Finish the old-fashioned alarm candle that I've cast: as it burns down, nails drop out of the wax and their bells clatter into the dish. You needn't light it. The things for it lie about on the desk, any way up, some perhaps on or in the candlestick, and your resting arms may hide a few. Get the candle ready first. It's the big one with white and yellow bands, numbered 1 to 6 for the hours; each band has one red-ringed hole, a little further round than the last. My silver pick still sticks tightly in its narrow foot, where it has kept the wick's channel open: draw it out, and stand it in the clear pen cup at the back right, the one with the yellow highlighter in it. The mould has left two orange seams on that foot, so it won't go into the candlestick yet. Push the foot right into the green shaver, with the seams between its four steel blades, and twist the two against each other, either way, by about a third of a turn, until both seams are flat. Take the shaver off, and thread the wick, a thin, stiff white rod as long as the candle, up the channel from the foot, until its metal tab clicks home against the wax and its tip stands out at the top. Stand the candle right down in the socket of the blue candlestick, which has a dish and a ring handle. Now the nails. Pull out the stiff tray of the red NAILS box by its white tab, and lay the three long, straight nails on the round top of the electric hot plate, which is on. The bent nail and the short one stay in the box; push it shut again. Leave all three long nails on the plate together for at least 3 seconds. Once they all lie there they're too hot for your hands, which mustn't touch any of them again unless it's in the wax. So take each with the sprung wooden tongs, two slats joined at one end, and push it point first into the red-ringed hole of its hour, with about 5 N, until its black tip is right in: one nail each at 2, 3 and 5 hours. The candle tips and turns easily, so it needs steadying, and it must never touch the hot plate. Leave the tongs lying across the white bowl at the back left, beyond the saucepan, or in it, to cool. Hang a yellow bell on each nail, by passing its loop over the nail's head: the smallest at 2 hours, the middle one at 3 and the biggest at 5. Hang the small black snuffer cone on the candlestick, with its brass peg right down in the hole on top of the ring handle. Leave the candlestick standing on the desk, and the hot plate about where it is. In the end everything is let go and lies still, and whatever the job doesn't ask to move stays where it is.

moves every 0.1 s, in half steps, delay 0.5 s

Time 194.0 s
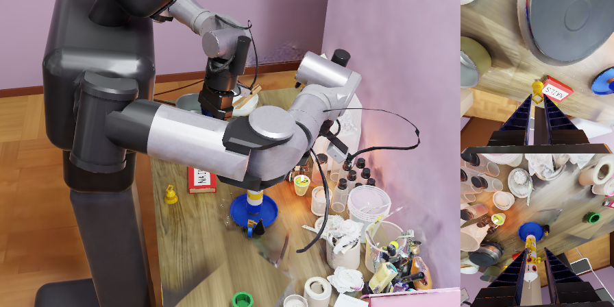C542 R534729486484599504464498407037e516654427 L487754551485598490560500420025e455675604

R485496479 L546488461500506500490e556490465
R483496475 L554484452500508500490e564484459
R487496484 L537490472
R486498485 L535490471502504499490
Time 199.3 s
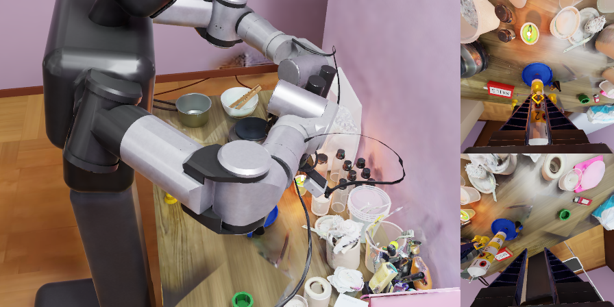C542 R518726458484599504465498406037e505647397 L527741503482598492541500409025e498663556

hold
L500502500
L498504501
L497508499
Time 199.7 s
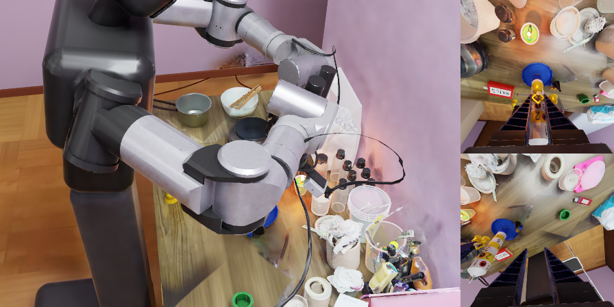C542 R518726458484599504465498406037e505647397 L527741503482598492541500409025e498664556

L497508499
L497504499500500500514
L498502496500500500510
L499502498500500500507
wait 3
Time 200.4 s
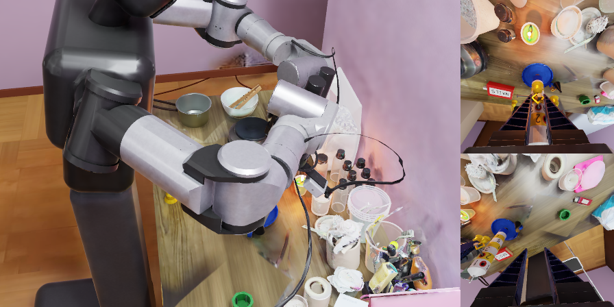C542 R518726458484599504465498406037e505647397 L527742503482598492542500409027e498664556

hold
hold
hold
hold
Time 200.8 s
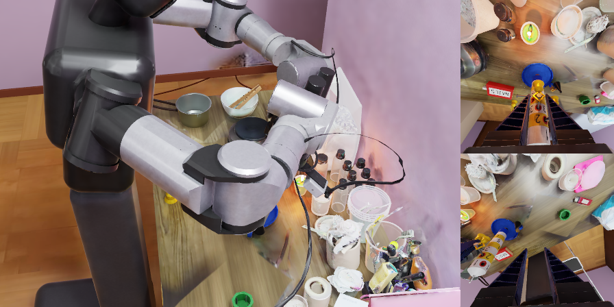C542 R518726458484599504465498406037e505647397 L527743503482598492542500409035e498663556

L515484508
L530470516
L517446525493514499500
L493432535486528498500
L469448540485530496500
L448470535486532498500
L457486522491522500500
L456494520493520499500
L441500525491526500500e477492552
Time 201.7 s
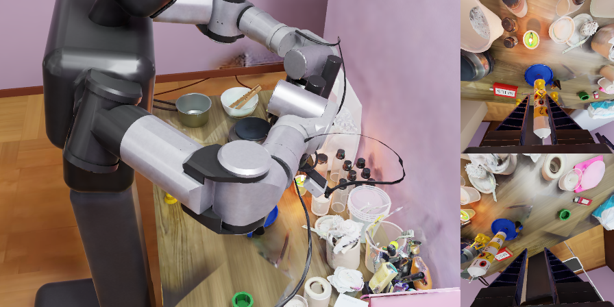C542 R518726458484599504465498406037e505647397 L529733509482598489532495405035e498661560

L445502523494524501500e480490546
L445508519496524500500
L435514517494526501500
L437516521494524501500
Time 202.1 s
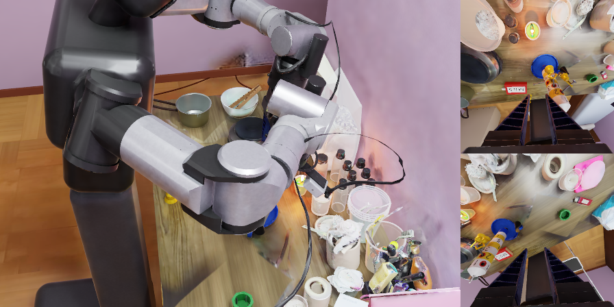C542 R518726458484599504465498406037e505647397 L520730514481597485514488402035e494659573

L439518517494524501500
L435522513496524500500
L435524513496524500500
L435526508496526500500
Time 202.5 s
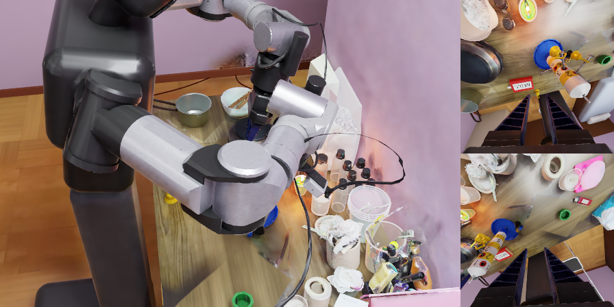C542 R518726458484599504465498406037e505647397 L508731519477596484497483402035e490659581

L434530506496526500500
L435530504496526500500
L437532500497526499500
L437536496498526501500
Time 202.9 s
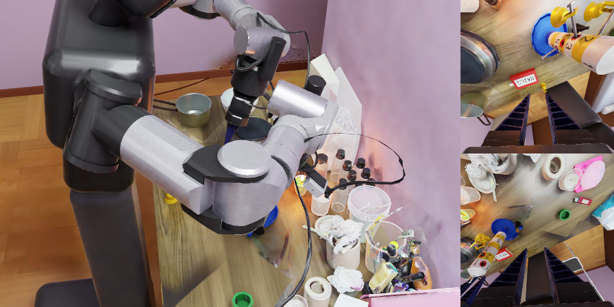C542 R518726458484599504465498406037e505647397 L495736521475595484480479404035e485662587

L437534491496526502500
L444536486497526499500
L446540478499526498500e500548473
L448538477500524500500e498548470
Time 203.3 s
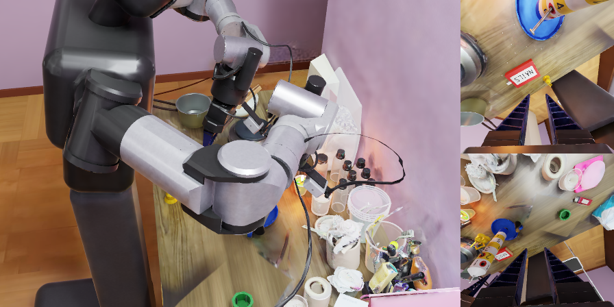C542 R518726458484599504465498406037e505647397 L483742522473595487462477410035e482666589

L467522488499514503500
L479518488500512500500
L484520481501512497500
L480520483502512499500
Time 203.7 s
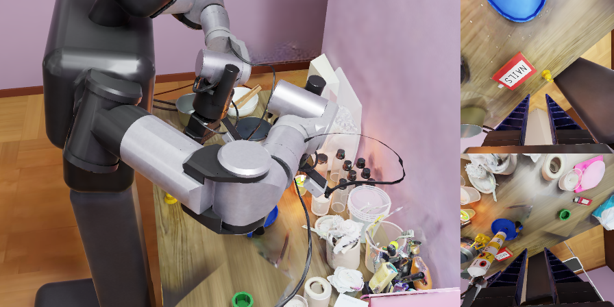C542 R518726458484599504465498406037e505647397 L472751519472596491446477419035e481671587

L487516488502510499500
L488512490500508500500
L492510493
L493510495502504499500
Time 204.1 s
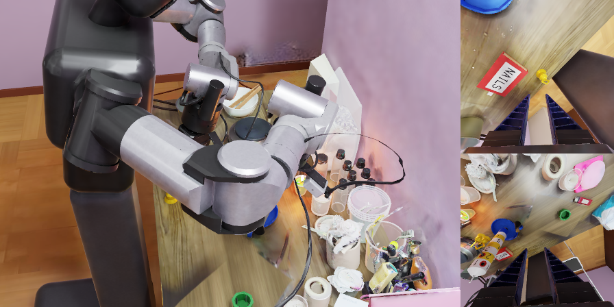C542 R518726458484599504465498406037e505647397 L466756515471596494438476425035e482677582

L493508495502506499500
L493506495
L497506495500504500500
L496506496
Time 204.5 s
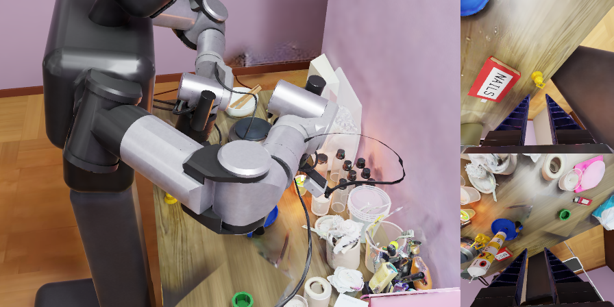C542 R518726458484599504465498406037e505647397 L464758513472596495434477429035e483680577

L497504499
hold
hold
hold
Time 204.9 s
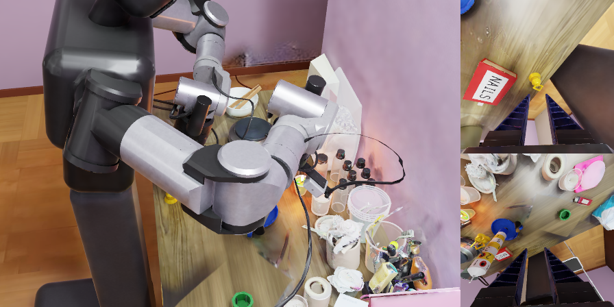C542 R518726458484599504465498406037e505647397 L462760511472596497432477431035e483682575

L497514499500504500500
L496524500
L491524500500504500500
L496516500
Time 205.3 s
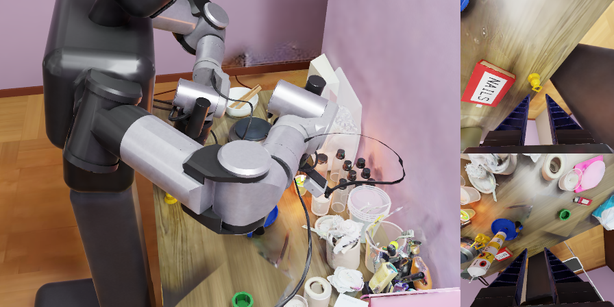C542 R518726458484599504465498406037e505647397 L462760511472596497431477431035e483683575

L496512500
L496512500
L495512498
L496510500
L496510500
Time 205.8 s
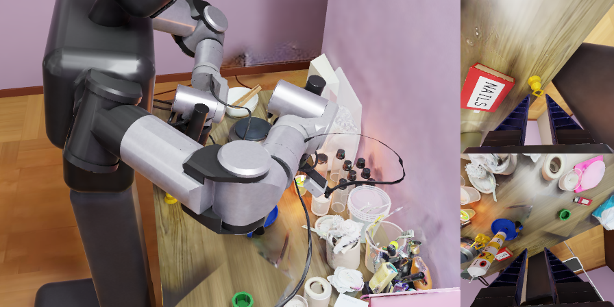C542 R518726458484599504465498406037e505647397 L461765511472596498429478433035e482684574

L496512500
L497508499
L500502500500500500465
L500500500500502500465
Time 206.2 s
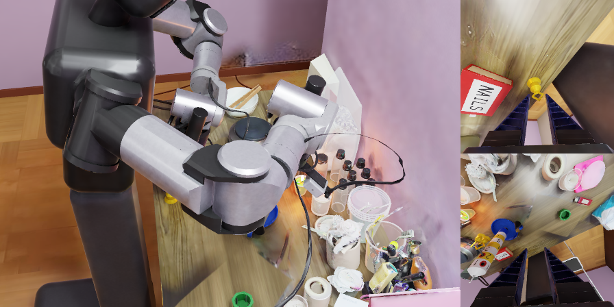C542 R518726458484599504465498406037e505647397 L460767511472596498429478433035e482685573

L500500500500502500474
L499500498500500500474
L499500498500500500474
hold
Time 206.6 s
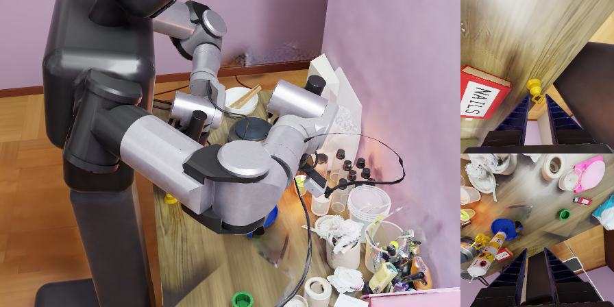C542 R518726458484599504465498406037e505647397 L460769511472596498429478433026e481686573

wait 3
L504472500500494500490
L507442501500488500490
L519454502502478499490
L523480502502468499490
L525492505500462500490
L524494504500462500490
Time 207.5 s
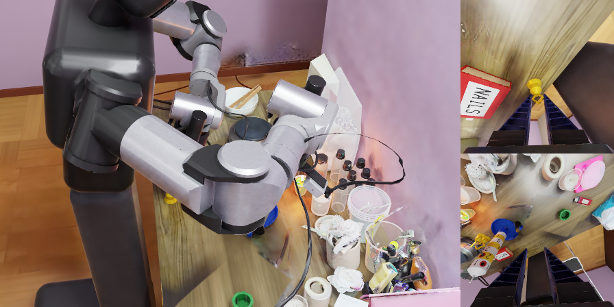C542 R518726458484599504465498406037e505647397 L459767511471596497431477432026e481685574

L521494503501464502490
L521492503501464502490e476506523
L524494504502462499490e474508524
L524496504502462499490
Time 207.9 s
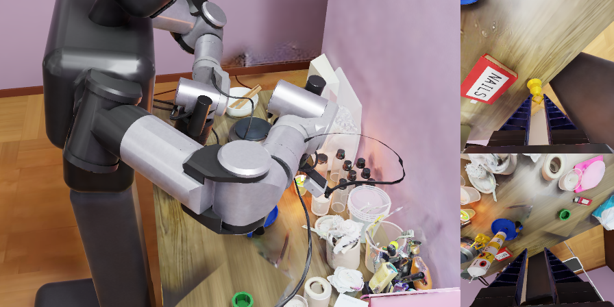C542 R518726458484599504465498406037e505647397 L464761511473596492447478418026e481683578

L524494504500464500490
L524494504500464500490
L524494504500462500490
L524494504500462500490
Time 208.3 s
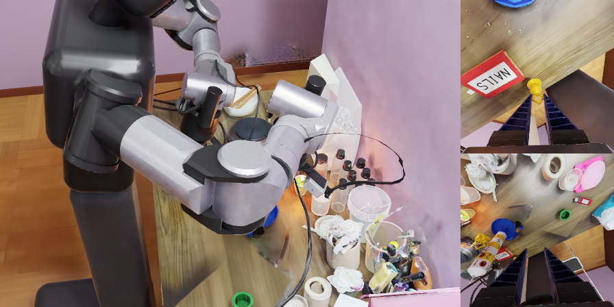C542 R518726458484599504465498406037e505647397 L469760512476596486472480406026e477683583

L524494504502464499490
L523494502502464499490
L523494502500464500490
L522494504500464500490e475510513
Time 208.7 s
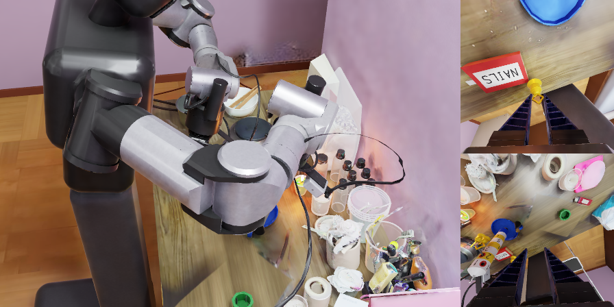C542 R518726458484599504465498406037e505647397 L473759512480596481499480402026e473683588

L522494504502462499490e476512510
L522494504502462499490
L523494506502464499490
L522494504500464500490
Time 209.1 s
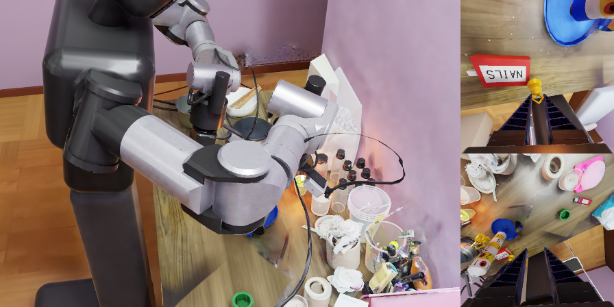C542 R518726458484599504465498406037e505647397 L478758513486596477526481405026e469683590

L524494504500464500490
L524494504500464500490
L522494504502464499490
L522494504502464499490
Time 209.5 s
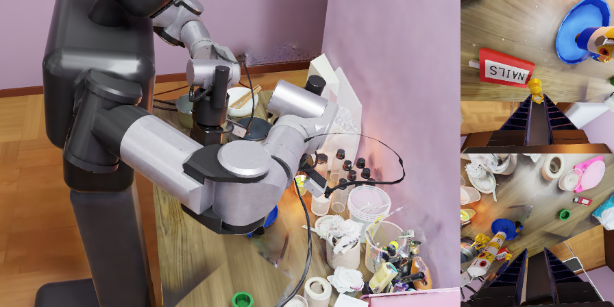C542 R518726458484599504465498406037e505647397 L483757514493597475552482416026e465685592

L521494503500464500490
L521494503500464500490e485522492
L521494503503464501490e486524489
L523492502501464502490
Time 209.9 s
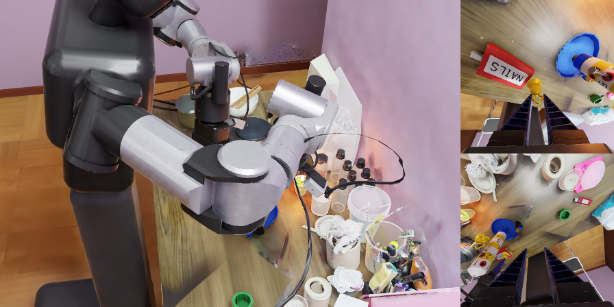C542 R518726458484599504465498406037e505647397 L488756515500597475573483434026e463686593

L523492502500464500490
L522494504502464499490
L521494503502464499490
L523494502502464499490
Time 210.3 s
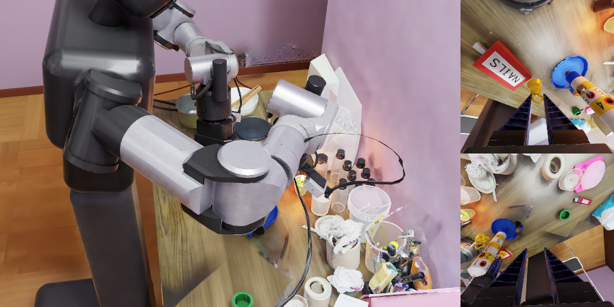C542 R518726458484599504465498406037e505647397 L493756516506597477589484457026e460688592

L521494503500464500490
L523494502500464500490
L524494504502464499490
L522494504502464499490
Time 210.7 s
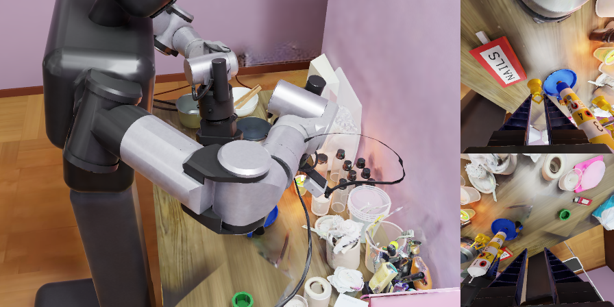C542 R518726458484599504465498406037e505647397 L498755517512597481597484483026e459692590

L522494504500464500490
L524494504501464502490
L515496504501480502490
L512498496502492499490e522488500
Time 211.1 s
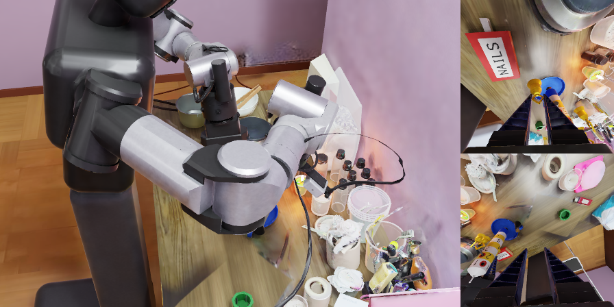C542 R518726458484599504465498406037e505647397 L503754517517597486598484510026e460695586

L512498492502492499490e527484500
L511498490502494499490
L509498491500494500490
L507500492500494500490
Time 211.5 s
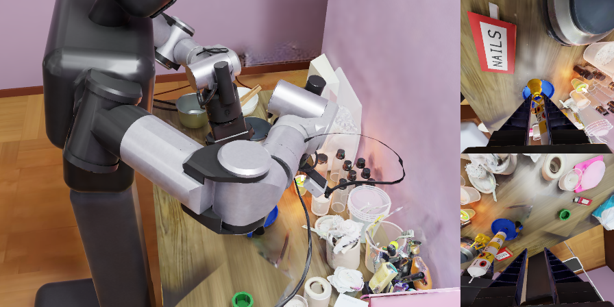C542 R518726458484599504465498406037e505647397 L507753518519598490594485532026e461697583

L510498493500494500490e522486500
L509498491500494500490e525480501
L508498498
hold
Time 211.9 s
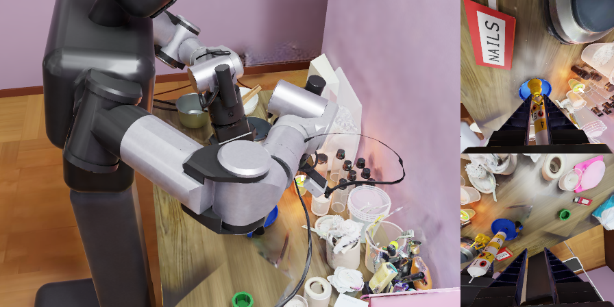C542 R518726458484599504465498406037e505647397 L509753516520598492592484537026e465695581

hold
hold
hold
L503500496
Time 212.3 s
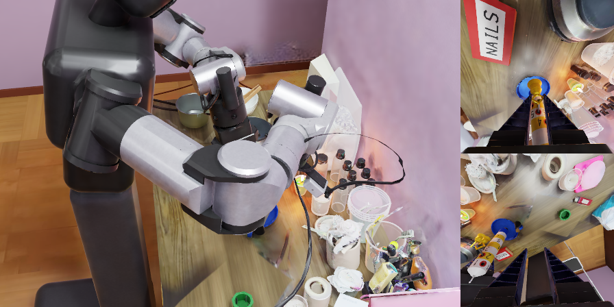C542 R518726458484599504465498406037e505647397 L510753515520598493590484540026e468694581

L505500493
L504500491
L503500492e518486500
L504500489e521482498
L507498492
L504500494
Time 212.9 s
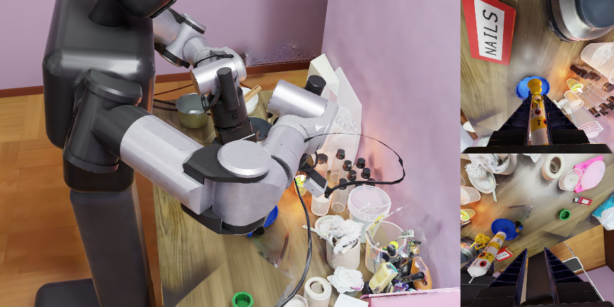C542 R518726458484599504465498406037e505647397 L511753514520598493590484540026e469693580

L502500490
L504500489
L504498489e519486497
L502500495e516484501
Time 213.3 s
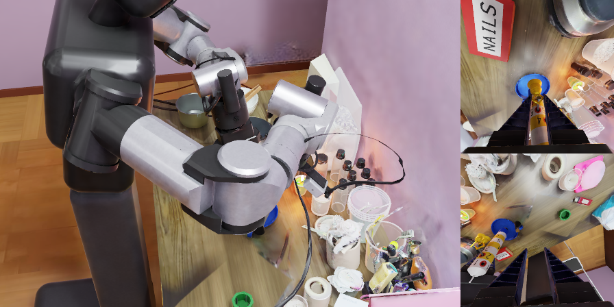C542 R518726458484599504465498406037e505647397 L512753512520598493590484540025e471692579

hold
hold
hold
hold
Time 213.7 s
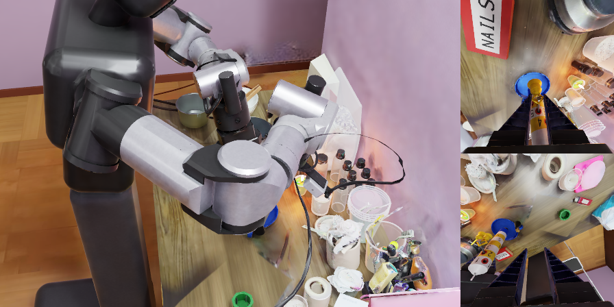C542 R518726458484599504465498406037e505647397 L512753510520598493590485541025e473691579

hold
hold
hold
hold
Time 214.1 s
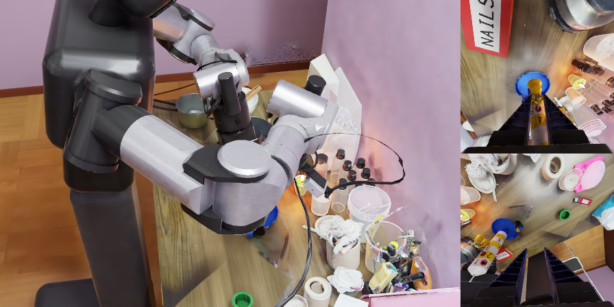C542 R518726458484599504465498406037e505647397 L512753510520598493590484540025e474690579

hold
hold
hold
hold
